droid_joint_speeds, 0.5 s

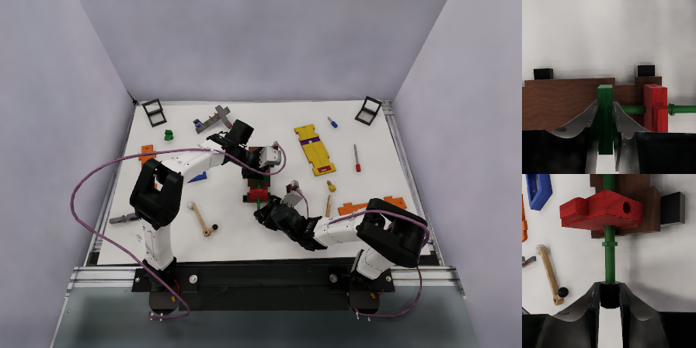R joints 62 89 26 28 23 69, 208 7 41, 70 49 -52, -1 -72 -69, 19. L joints -33 111 82 -32 37 50, 334 -2 86, 1 -71 -70, -100 3 -4, 14. Camera -184 -1 961, 51 1 -86, 0 -100 -1

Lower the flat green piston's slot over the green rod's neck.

[0.00, 0.00, 0.00, 0.00, 0.00, 0.00, 1.00, 0.00, 0.01, 0.00, 0.01, -0.01, -0.01, 1.00]
